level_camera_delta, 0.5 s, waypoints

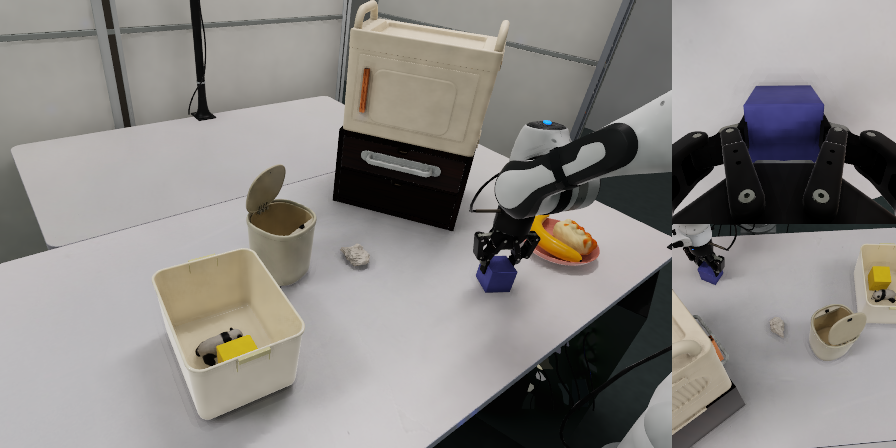R 416 634 804, 1 100 0, 99 -1 13, 58. Camera 674, 5 56 83, 100 -9 0

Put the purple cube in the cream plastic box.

R501453494500500501460
